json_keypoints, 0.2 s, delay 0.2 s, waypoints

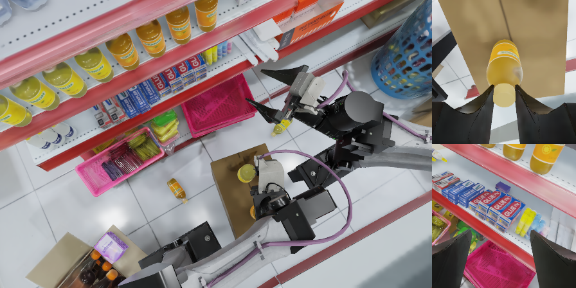R 246 -97 688, 86 51 6, 48 -84 24, 68. L -10 13 514, 24 -8 -97, -38 -92 -2, 23. Camera 78 109 1229, 18 -11 -98, -50 -87 0
{"right": {"points": [142.9, -157.7, 680.8, 224.6, -59.5, 677.2, 267.3, -133.9, 698.3]}, "left": {"points": [-39.3, 22.7, 629.8, -18.3, -6.9, 513.4, -1.8, 32.8, 514.3]}}

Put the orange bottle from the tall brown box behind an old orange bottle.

{"right": {"points": [142.4, -157.5, 680.2, 223.7, -59.0, 676.5, 266.6, -132.9, 697.7]}, "left": {"points": [11.4, 36.8, 723.9, 24.7, 4.3, 608.7, 29.6, 23.4, 605.6]}}
